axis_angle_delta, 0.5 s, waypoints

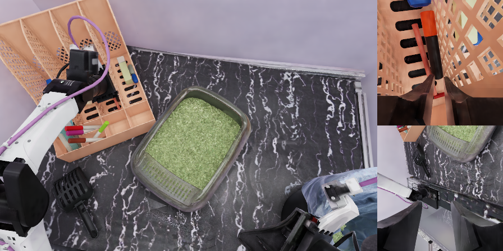R 204 -117 317, 46 61 -64, -4 -71 -71, 45. L 553 304 61, 57 6 -82, 39 -90 21, 12. Camera 229 2 775, 33 5 -94, 15 -99 0

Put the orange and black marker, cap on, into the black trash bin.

right position: 3.0 5.0 -2.1; rotation: 0.95 0.17 -0.26 29.3; gripper: 4.6
left position: 0.0 0.0 0.0; gripper: 1.3
